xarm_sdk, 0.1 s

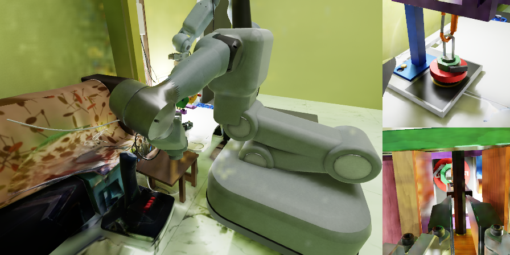R 348 -66 227, 2 14 -99, 100 -5 1, 13. L 272 57 143, 50 -86 -14, -86 -51 3, 101. Camera -223 800 567, 44 -77 -46, -87 -49 -1
right.set_servo_cartesian([348.1, -65.9, 226.5, 179.3, -8.0, 87.1])
right.set_gripper_position(111)
left.set_servo_cartesian([272.2, 56.7, 142.7, 169.8, -81.7, -49.5])
left.set_gripper_position(846)

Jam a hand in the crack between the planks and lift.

right.set_servo_cartesian([350.0, -63.6, 237.4, 179.1, -8.2, 87.2])
right.set_gripper_position(448)
left.set_servo_cartesian([272.4, 56.8, 142.8, 169.7, -81.7, -49.4])
left.set_gripper_position(850)
